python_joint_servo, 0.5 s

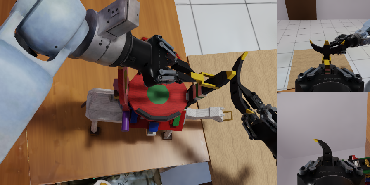R joints -57 39 -7 107 142 -8 -25, 508 -93 290, 76 62 20, 2 29 -96, 24. L joints -12 -46 39 -79 -45 18 68, 524 15 326, -7 -84 -53, -100 8 1, 13. Camera 294 213 872, 34 -16 -93, -6 -99 14
right.servo_j([-0.997, 0.684, -0.116, 1.860, 2.482, -0.131, -0.431])
right.gripper.move(0.024)
left.servo_j([-0.217, -0.807, 0.683, -1.374, -0.791, 0.322, 1.194])
left.gripper.move(0.013)

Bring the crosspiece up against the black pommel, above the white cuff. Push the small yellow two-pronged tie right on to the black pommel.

right.gripper.move(0.000)
left.servo_j([-0.231, -0.817, 0.718, -1.383, -0.813, 0.319, 1.161])
left.gripper.move(0.000)
